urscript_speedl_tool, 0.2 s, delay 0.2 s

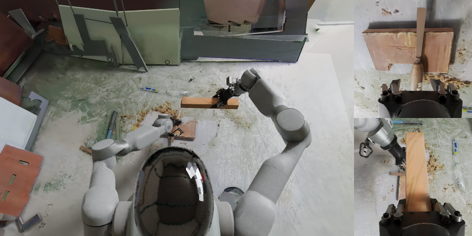R 211 1155 614, -49 87 3, 7 0 100, 44. L 14 1401 622, 24 84 48, -97 17 19, 63. Camera 1506, 2 91 42, 100 -2 0

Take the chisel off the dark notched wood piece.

speedl(in_tool([0.002, -0.001, 0.001, 0.00, 0.00, 0.00]), a=5) # right
rq_move(255) # right
speedl(in_tool([-0.001, -0.002, -0.003, 0.00, 0.00, 0.00]), a=5) # left
rq_move(91) # left
